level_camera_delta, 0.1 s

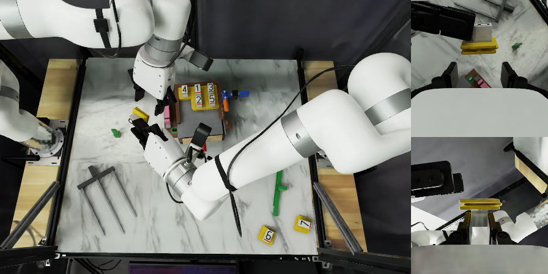R -180 678 268, -66 10 74, -32 86 -40, 20. L -156 677 334, -26 92 -31, -80 -2 60, 63. Camera 991, 0 94 33, 100 0 0

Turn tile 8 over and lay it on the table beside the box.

R477497472482497515480 L489482544511499491501
